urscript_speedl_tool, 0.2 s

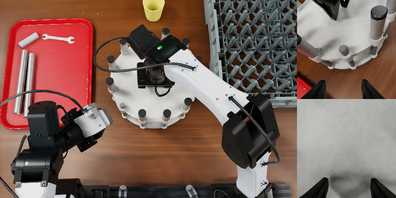R 14 797 306, -9 99 11, 100 8 4, 48. L -126 735 178, 55 64 54, 53 24 -82, 40. Camera 915, 0 95 30, 100 0 0

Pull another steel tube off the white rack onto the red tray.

speedl(in_tool([0.000, 0.000, 0.000, 0.00, 0.00, 0.00]), a=5) # right
rq_move(124) # right
speedl(in_tool([0.077, 0.097, 0.076, 0.12, 0.67, -0.35]), a=5) # left
rq_move(129) # left
